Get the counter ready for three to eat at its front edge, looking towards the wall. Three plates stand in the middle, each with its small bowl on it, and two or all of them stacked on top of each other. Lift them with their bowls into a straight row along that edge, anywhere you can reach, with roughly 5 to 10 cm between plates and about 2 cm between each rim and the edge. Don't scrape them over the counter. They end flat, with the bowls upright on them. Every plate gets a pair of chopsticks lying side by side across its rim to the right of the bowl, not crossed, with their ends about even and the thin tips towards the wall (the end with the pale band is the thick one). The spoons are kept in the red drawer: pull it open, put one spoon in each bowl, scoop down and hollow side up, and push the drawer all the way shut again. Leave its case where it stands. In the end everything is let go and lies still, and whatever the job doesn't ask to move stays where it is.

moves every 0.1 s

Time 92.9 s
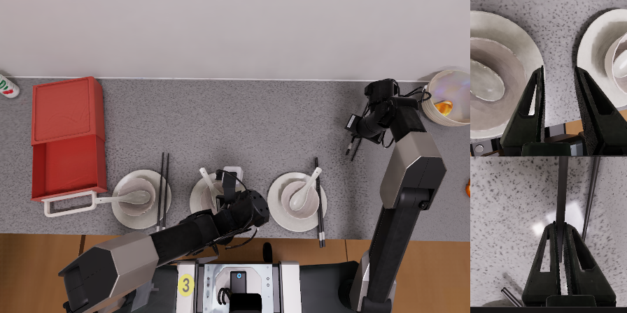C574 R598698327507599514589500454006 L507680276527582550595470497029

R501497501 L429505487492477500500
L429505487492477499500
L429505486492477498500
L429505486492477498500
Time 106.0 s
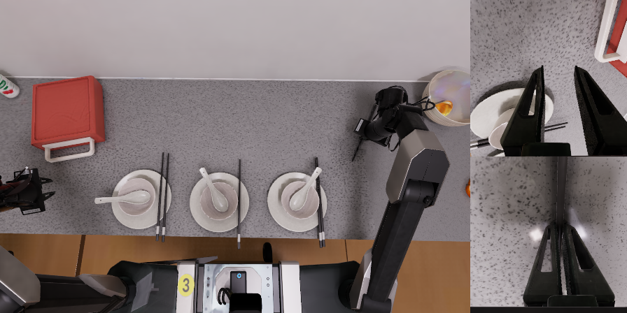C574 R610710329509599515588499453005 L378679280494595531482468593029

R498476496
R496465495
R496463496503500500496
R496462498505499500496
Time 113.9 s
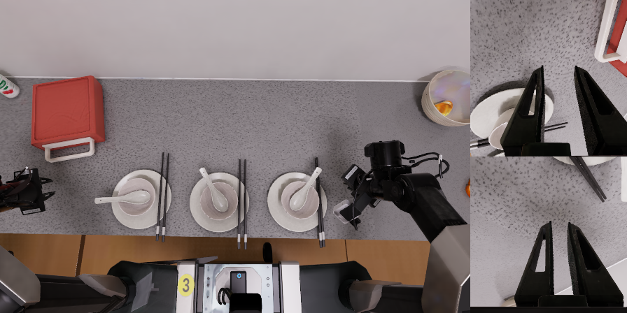C574 R583679283496597522430481569013 L378679280494595531482468593029

R571489498507523496500
R566490498506522496500
R551493498504517497500
R539495498503513498500
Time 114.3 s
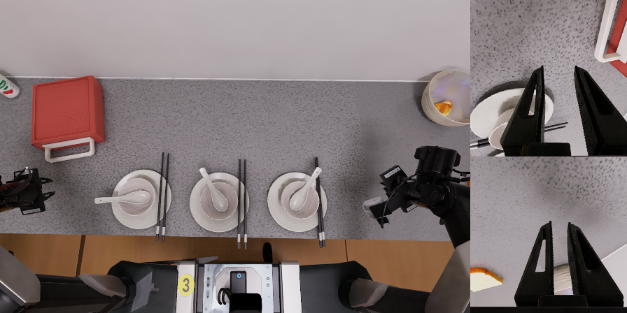C574 R604676282507596528447480582013 L378679280494595531482468593029

R521497499502507499500
R510499500501503499500
R503500500
hold
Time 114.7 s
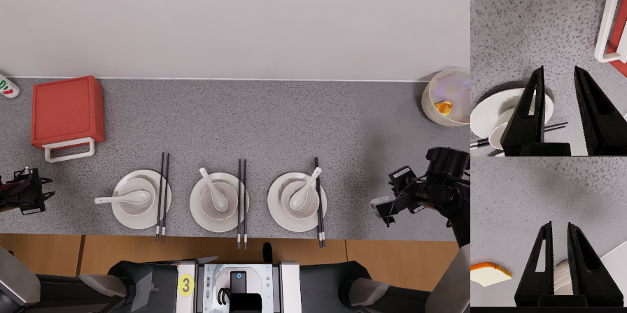C574 R608676282509595529451479584013 L378679280494595531482468593029

hold
hold
hold
hold
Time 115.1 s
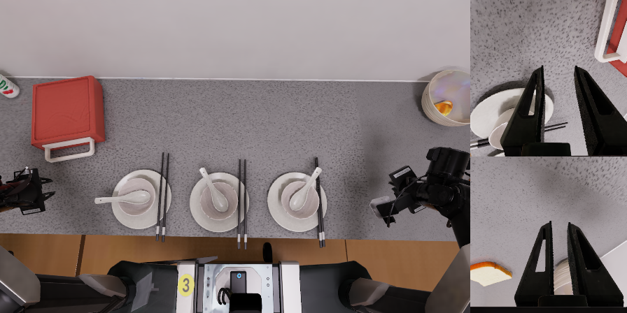C574 R608676282509595529451479584013 L378679280494595531482468593029

hold
hold
hold
hold
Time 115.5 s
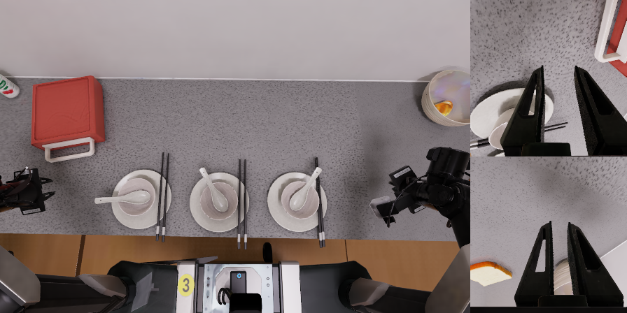C574 R608676282509595529450479584013 L378679280494595531482468593029

hold
hold
hold
hold
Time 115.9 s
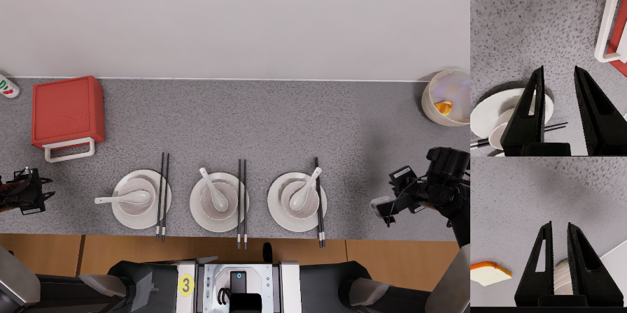C574 R608676282509595529450479584013 L378679280494595531482468593029

done
